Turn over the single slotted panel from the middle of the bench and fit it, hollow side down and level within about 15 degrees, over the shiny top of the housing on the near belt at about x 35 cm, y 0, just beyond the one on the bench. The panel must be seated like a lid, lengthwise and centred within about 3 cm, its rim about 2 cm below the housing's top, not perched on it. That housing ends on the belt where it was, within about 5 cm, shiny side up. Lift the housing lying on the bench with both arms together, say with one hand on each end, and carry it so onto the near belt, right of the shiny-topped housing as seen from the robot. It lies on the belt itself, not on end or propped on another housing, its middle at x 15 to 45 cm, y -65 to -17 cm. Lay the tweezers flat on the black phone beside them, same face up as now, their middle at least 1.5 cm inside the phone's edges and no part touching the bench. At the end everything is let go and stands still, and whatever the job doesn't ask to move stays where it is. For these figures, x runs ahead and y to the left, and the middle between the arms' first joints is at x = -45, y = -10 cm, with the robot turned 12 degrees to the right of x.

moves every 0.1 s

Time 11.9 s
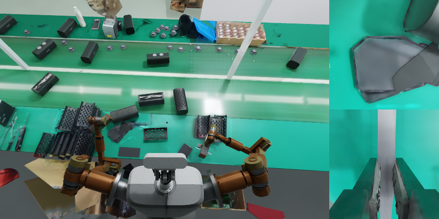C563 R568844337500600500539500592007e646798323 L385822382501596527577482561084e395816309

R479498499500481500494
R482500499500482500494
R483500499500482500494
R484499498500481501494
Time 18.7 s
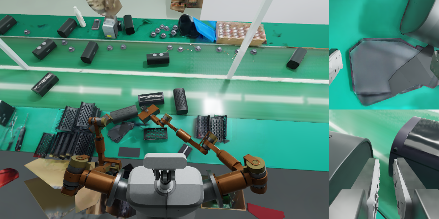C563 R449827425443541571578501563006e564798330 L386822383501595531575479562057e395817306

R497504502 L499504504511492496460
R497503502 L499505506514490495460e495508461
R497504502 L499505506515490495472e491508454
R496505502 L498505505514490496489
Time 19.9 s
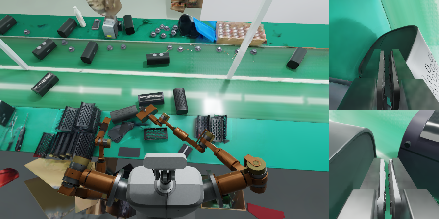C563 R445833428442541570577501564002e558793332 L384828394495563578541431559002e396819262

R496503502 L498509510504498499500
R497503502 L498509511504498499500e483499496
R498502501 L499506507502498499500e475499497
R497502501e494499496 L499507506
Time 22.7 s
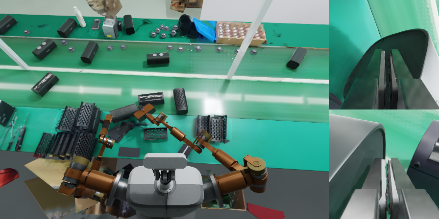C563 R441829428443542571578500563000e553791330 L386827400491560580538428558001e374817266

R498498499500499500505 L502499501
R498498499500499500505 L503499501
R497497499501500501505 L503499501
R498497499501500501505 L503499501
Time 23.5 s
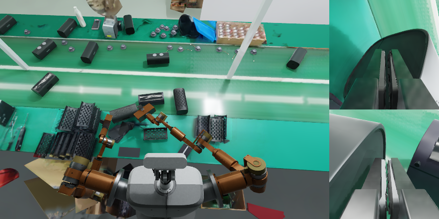C563 R441829428444543571578500563000e553791330 L386827400491560580538428558001e374817266

R497498499501499501505 L503499501
R497498499501499500505 L503499501
R498498499500499500505 L503499501
R498497499500499501505 L503499501
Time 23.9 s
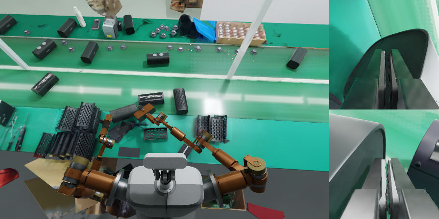C563 R441829428443543570578500563000e553791330 L386827400491560580538428558001e374817266

R498498499500500501505 L503499501
R498498498500500500505 L503499501
R498498498501500500505 L502499501
R497498499501499501505 L502499501
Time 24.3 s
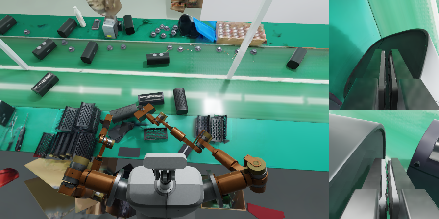C563 R441829428443543571578500563000e553791330 L386827400491560580538428558001e374817266

R497498499500499501505 L503499501
R498497499500499500505 L503499501
R498497499501500500505 L503499501
R498498498501500501505 L503499501
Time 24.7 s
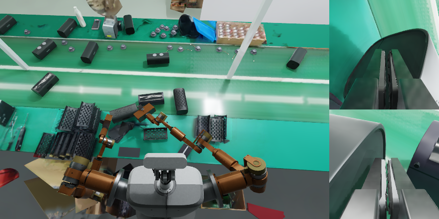C563 R441829428443542571578499563000e553791330 L386827400491560580538428558001e374817266

R497498498500499501505 L502499501
R497498499500499500505 L502499501
R498497499500499500505 L503499501
R498498499500500500505 L503499501
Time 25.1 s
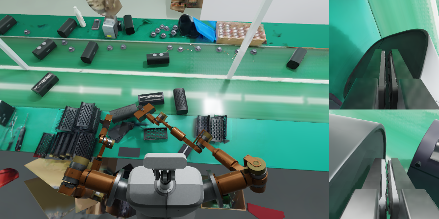C563 R441829428443543570578500563000e553791330 L386827400491560580538428558001e374817266

R498498499501500501505 L503499501
R498498499501499501505 L502499501
R498498499500499500505 L502499501
R497498499500500500505 L503499501
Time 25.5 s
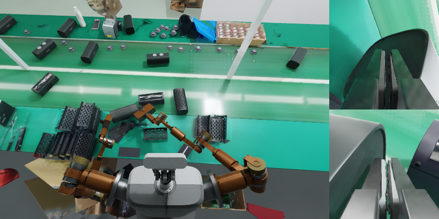C563 R441829428443543570578500563000e553791330 L386827400491560580538428558001e374817266

R498498498500500501505 L503499501
R498497498501499501505 L502499501
R498498499501499500505 L503499501
R497498499500499500505 L503499501
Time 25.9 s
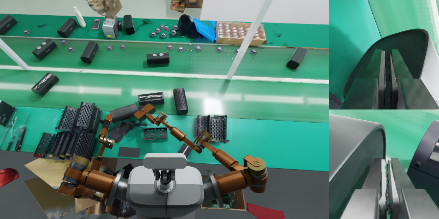C563 R441829428443543570578500563000e553791330 L386827400491560580538428558001e374817266

R497497499500499501505 L502499501
R498498499500500501505 L503499501
R498498499501500500505 L503499501
R498498499501499500505 L503499501
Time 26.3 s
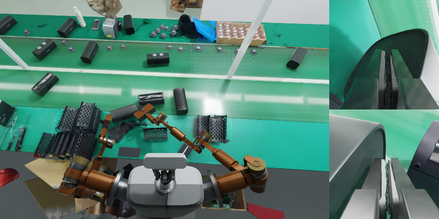C563 R441828428443542571578500563000e553791330 L386827400491560580538428558001e374817266

R498498499500499500505 L503499501
R498498499500500501505 L502499501
R498498499500500501505 L502498501
R498498498500499500505 L503498501
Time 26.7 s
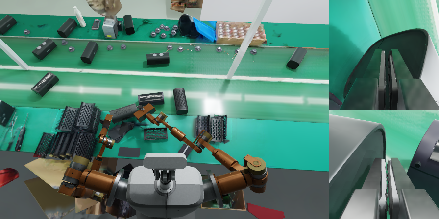C563 R441829428443543570578500563000e553791330 L386827400491560580538428558001e374817266

R497498498501499500505 L503499501
R497498499501500501505 L503499501
R498498499500500501505 L502499501
R498498499500499500505 L502499501
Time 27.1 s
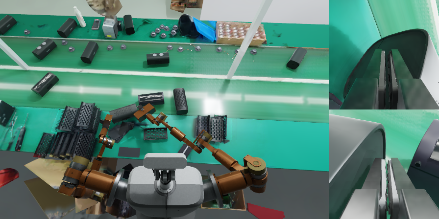C563 R441829428443543570578500563000e553791330 L386827400491560580538428558001e374817266

R498497499501499500505 L503499501
R498497499501499500505 L503499501
R498498498500500501505 L503499501
R498498499500500501505 L503499501
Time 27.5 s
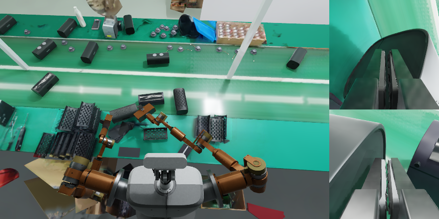C563 R441829428443543571578500563000e553791330 L386827400491560580538428558001e374817266

R497498499500499500505 L502499501
R498498499500499500505 L502499501
R498497499501499501505 L503499501
R498498498501500501505 L503499501
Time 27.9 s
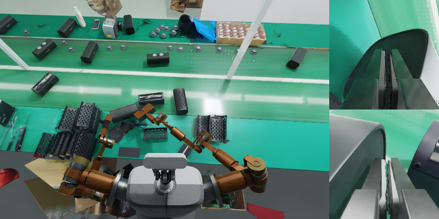C563 R441829428443542570578500563000e553791330 L386827400491560580538428558001e374817266

R498498499500500500505 L502499501
R497498499500499500505 L503499501
R497498499501499501505 L503499501
R498498499501500501505 L503499501
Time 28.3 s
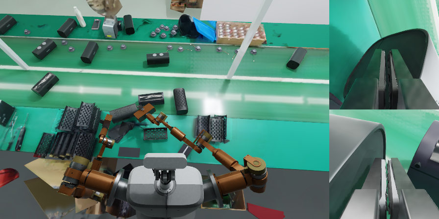C563 R441829428443542571578500563000e553791330 L386827400491560580538428558001e374817266

R498498498500500500505 L503499501
R498498498500499500505 L502499501
R498497499500499500505 L502499501
R498497499500499501505 L503499501
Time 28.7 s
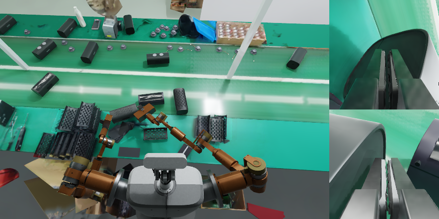C563 R441829428443543570578500563000e553791330 L386827400491560580538428558001e374817266

R497498499501500501505 L503499501
R498498499501500500505 L502499501
R503497495500501500505 L507498501500502500500
R508496493500503501505 L511497502500504500500
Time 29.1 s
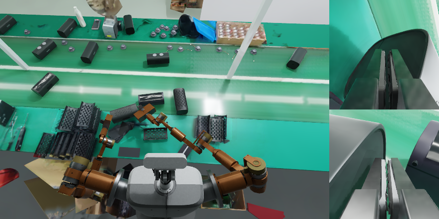C563 R443828427445543572579499561000e554793329 L387827400492560580539428558001e374817267

R506497495500502501505 L509497502501503499500
R507497495500502500505 L509497502501503499500e489498504
R509496494501503500505 L512497503500504499500e487498506
R510496492501503501505 L513497503500505500500
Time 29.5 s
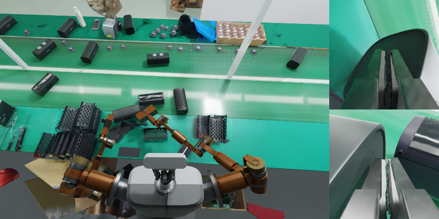C563 R447828426448543574582499558000e555796325 L390827401495560580541428556001e370817268

R511496492500503501505 L513496503501505500500
R507497494500502500505 L510497502501503499500
R507497496500502500505 L511497502500503499500
R510496496500502500505e511505502 L514496503500503499500
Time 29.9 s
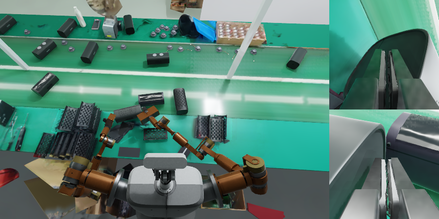C563 R452827423452543576584499554000e558800321 L394826402499560580544429554001e369816270

R511495496500502501505e513506503 L515495503501503500500
R511495496501502501505 L515495503501503500500
R511496495501502501505 L514496503500503499500
R511496495500502500505 L515496503500503499500
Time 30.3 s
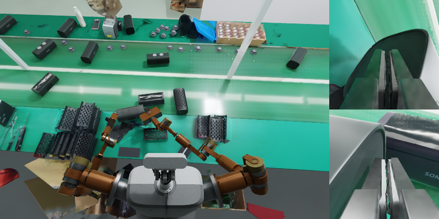C563 R458825422455542579587499550000e562802320 L399824402502560580546429553001e370817272

R511495496500502500505e511504502 L515495502501503499500
R507496497500501500505e510503505 L511496502501503499500
R507496499501500500505 L512497502
R509495499501500501505 L515496503
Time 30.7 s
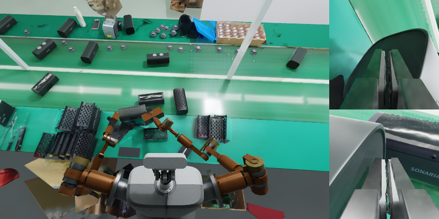C563 R462824421457542580588499548000e566804321 L403823403504560580548428551001e371817274

R511495499500500501505 L516495503500502499500e503501510
R511495499500500500505e514503506 L516494503e501500511
R511495499500500500505e515502507 L516494503
R512494500500500500505 L517495503500502499500
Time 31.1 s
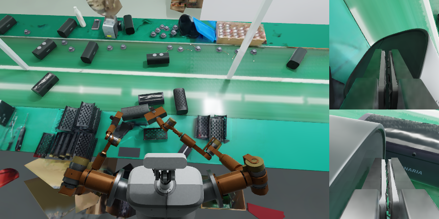C563 R468822421458543580589499547000e571805322 L409821404506560580548428551001e373818278

R511495499500500501505 L516496503
R509496499501500501505 L514496503
R509496500501499500505 L514495503500502499500
R510495501500498500505e514500508 L516495503e502500510
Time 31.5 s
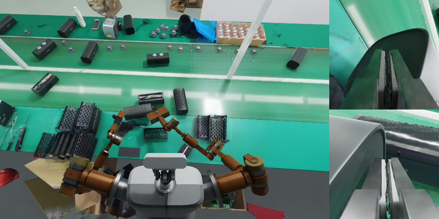C563 R473821422459542581589499546000e575807322 L413820405507560579549428550001e376818281

R510494502500498500505e515500509 L517495503
R511494503500499500505 L517495503
R511494502500499501505 L516494503
R510495502500499501505 L516495503500502498500e502499511
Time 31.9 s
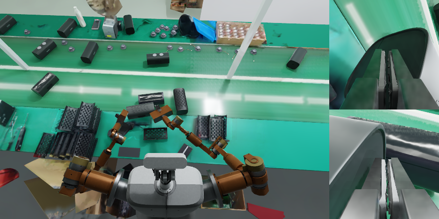C563 R479819423458543580588499547000e582807325 L420818406508560579548428550001e379818285

R510495502501499500505 L517495503e499499511
R509495501501498500505 L514495502
R508496501500498501505 L514495502
R509495503500498501505 L516496503500501499500
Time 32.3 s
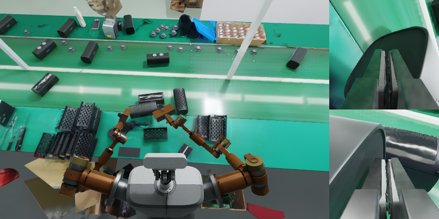C563 R483818424457542580588499548000e586807325 L424817407509561579548428550001e380818288

R510495503500498500505 L517495503500501498500e502499513
R511495503500498500505 L517495503500502498500e500498514
R510495503500498500505 L517495503
R510494504500498501505 L517495503500501498500
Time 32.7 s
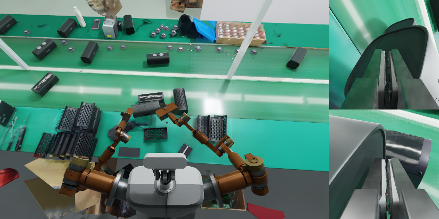C563 R489816426456543579587499549000e592807328 L430816408511561579548428550001e382818293

R510494503501498501505 L517495503
R508495502501498500505e508502498 L515495503499501498500e500498514
R508496502500498500505e507502498 L514496502e496497515
R509495503500498501505 L515495503500502499500
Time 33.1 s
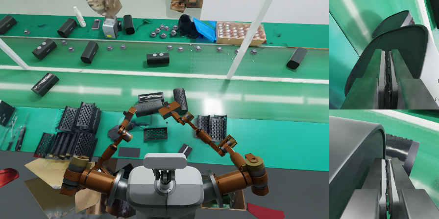C563 R494815428455542578586499551000e596807328 L435814409512562578547427551001e383817297

R510495503500497501505 L517495503
R510495503500497500505 L516495503500502498500
R510495504500498500505 L517495503
R509495503500498501505e509500500 L517495503e502497514
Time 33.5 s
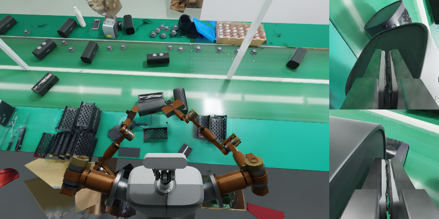C563 R500813430452542577585499553000e603806330 L442813410514562577547427550001e386817301

R510496503500498501505e510501499 L517495503499501498500e500496516
R508496502500498501505 L514496503
R508495502501498500505 L514496503500502498500
R510496503501498500505 L516496502500503498500
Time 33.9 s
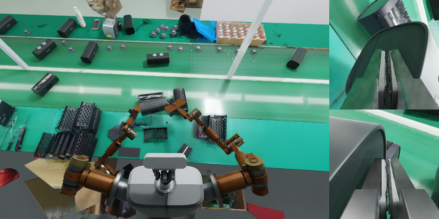C563 R505812432451542576584499554000e607805331 L447812411516563576546427550001e387816306

R510496503500497500505 L517495502500502498500
R510495503500497500505 L517495503499502498500e501495515
R510495503500498501505e509500499 L517495503499502498500e498494518
R510496503500498501505e508500498 L517495503500502499500
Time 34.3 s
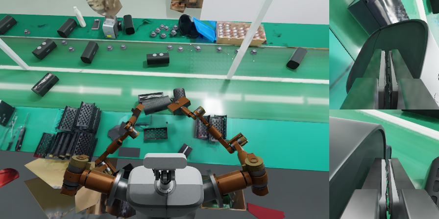C563 R510810434449542575583499556000e613804332 L453811412519564575546427551001e389814311

R510496502500498500505 L517495503500502498500
R509496502500498500505 L515496503500502498500
R508496502500498501505 L514496502499502498500
R509496502500498501505 L516496502499503498500e499494515
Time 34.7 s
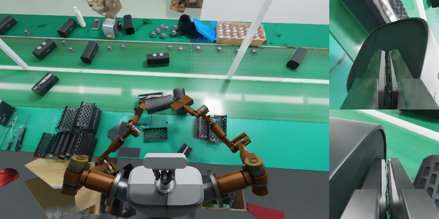C563 R515809436448542574582499558000e618803333 L458810413522564573546427551001e392813314

R510496502501498500505 L517495503500503498500e498494516
R510496502501498500505 L516495504500502499500
R510495502500498500505 L517495503499502498500
R510496502500498500505e508499498 L517495502499502498500
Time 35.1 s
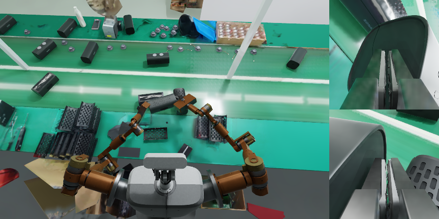C563 R521808438447542574581499559000e623801334 L464809414525565572546427550001e393811319

R510496502500498501505e508500497 L517496502499502498500e501494513
R508497501500499501505 L515496502500502498500e497494514
R509497501500499501505 L514495503500503499500
R510496501500498501505 L516496503499503498500
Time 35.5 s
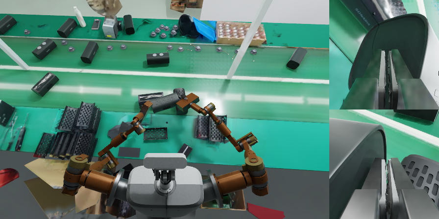C563 R525807439446542573580499560000e626800333 L469808414527566570546427550001e393809323

R510496501500498500505 L517495503500503498500
R510497501500498500505 L517495503500502498500
R510496502500498500505 L517496503499502498500e501493514
R511496502500499500505 L517496502499503498500e499492515
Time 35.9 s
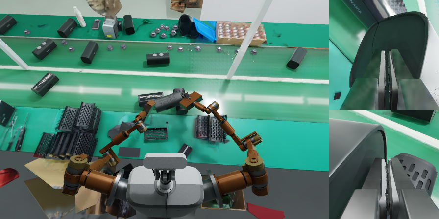C563 R531806440445542572579499561000e632798334 L475807415530567568546427551001e395808327

R511496501500499501505e509499497 L516495503500503499500
R508497500500498501505 L514495503500502498500
R508498500500498500505 L514496502499502498500
R510497501500499500505 L516496502499503498500e502492513
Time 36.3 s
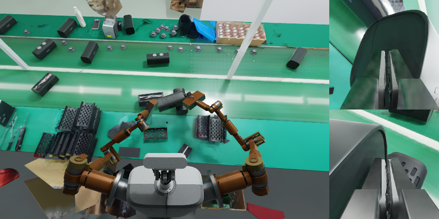C563 R536805441444542572579499562000e636797333 L481807416534567566547427550001e397805330

R511497501501499500505 L517495503499503498500e500491514
R511497501501499500505 L517495504500503499500
R510497501500498500505 L517496503500503498500
R510497501500498501505 L517496502499503498500
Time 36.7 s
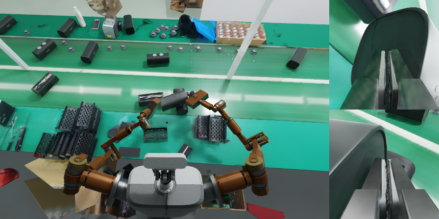C563 R542804443444542571578499562000e641795333 L486806418537568563548428549001e399803335

R511497501500499501505e508498497 L517495503499502498500
R509498500500499500505 L515495503500502498500e501491512
R508498500500499500505 L515496502500502498500e499491513
R510498501500499500505 L515496503499502499500
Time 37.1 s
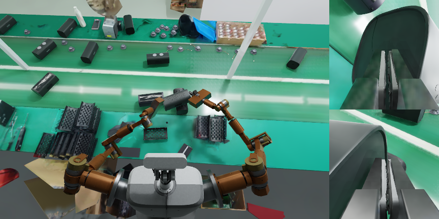C563 R547803444444541571578499562000e645793332 L492805418539569561549428549001e400800339

R511499500500498500505 L517496503499502499500
R511498500500498500505 L517495503500503498500
R511498501500499500505 L516495502500503498500
R511498501500499501505 L517496502e503490512
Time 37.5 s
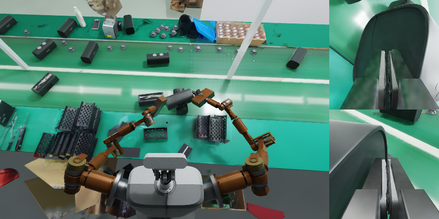C563 R552802445443541571578499563000e649791332 L497805419541569559550428549001e403798341

R511498500500499501505 L517496503499502498500e502489514
R509499500500499500505 L514496503
R509499500500499500505 L514496503500502499500
R510499500500498500505 L516496502499502499500
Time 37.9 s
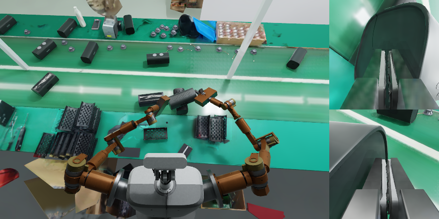C563 R558801446442541571577499563000e653789331 L503805420543570557550429549001e405794345

R511499501499498500506 L517496503499502498500
R511499501500499500506e505499497 L517496503500502498500e503489511
R511499501500499500505e504500496 L517496503500502498500e502488513
R510499501500499500505 L516495504500502499500
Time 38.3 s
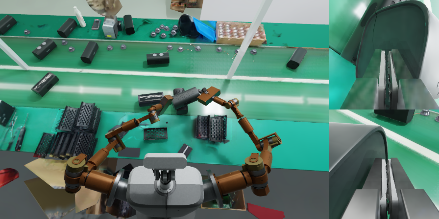C563 R564800448442540571577499564000e656787330 L509805421546570554551429549001e407791348

R511499500500499500505 L516496503499502499500
R509499500500499500505 L515496502
R508500500499499500505 L515496502500501498500
R510501501500498500505 L516497503e503489510
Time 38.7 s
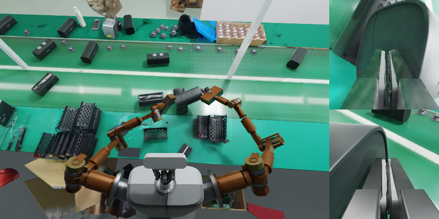C563 R569800449442541570577498564000e659786329 L515805422547571553551430549001e411788350

R511501501500498500506 L517497503500501498500e503487512
R511501501499499501505 L516496504500502499500
R510501501499499501505 L516497503
R510501501500498500505 L517497503500501499500
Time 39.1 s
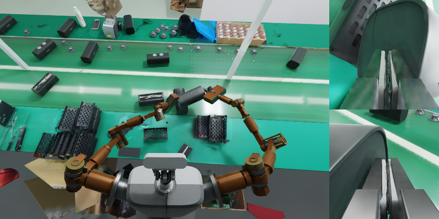C563 R575800450441540570576499565000e661784328 L521805423548571551552430548001e414784354

R510500501500498500505 L516497503
R509500500500499500505 L514496502499501498500e504488509
R508502500500499500506 L514497502e503487510
R509503501500498500506 L515498504
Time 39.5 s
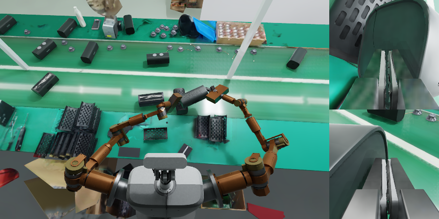C563 R580800451440540570576499566000e663783327 L526805424549572550552430549001e417780356

R510503502499498500505 L516499503
R510502502499498500505 L517499503
R510502502500498500505 L517499503e509487507
R510503501500498500505 L516499502e507486508
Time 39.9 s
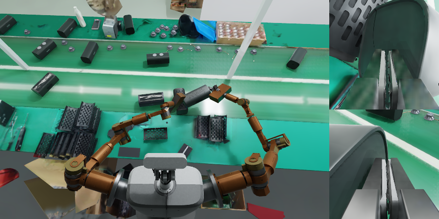C563 R585801453439540569575499567000e664783327 L532806425549571550552430549001e421777357

R510503501500498500505 L516498503500500499500
R508503501500498500505 L514498503
R507504501499498500505 L514499502500499499500
R507506502499497500505 L515501502e509489504
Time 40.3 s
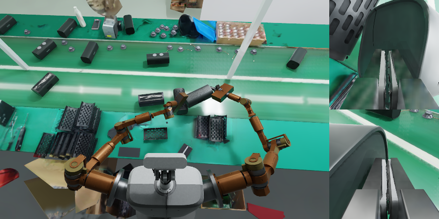C563 R589802454439540568574499567000e664782326 L537807425549572550552430550001e425774357

R508506502500497500505 L515502503500498499500e508487505
R508505502500497500505 L514502504
R508506503500497500505 L515502503501498499500
R507506503500498500505 L515503502
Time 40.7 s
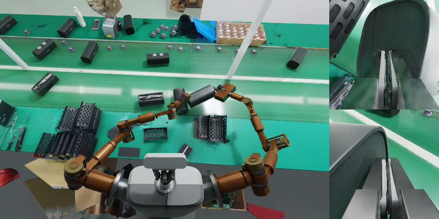C563 R595805456437540566572499569000e663783327 L543810427547571551550430551001e430770358

R507506502500498500506 L515503502e511488502
R506505501500497500505 L513502502500499499500e508486505
R504507502499497500505 L511503503
R503510503499497500505 L511506502501498499500
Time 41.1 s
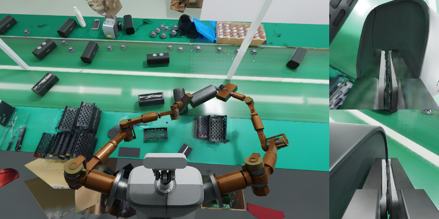C563 R599808458436541565571499571000e662783328 L547812428547571552549430552001e435767358

R503511502500497500505 L511508501500497499500
R503511502500497500505 L511508501e511492499
R503511502500496500505 L511508502500498499500e510490500
R502511503500496500505 L511507503
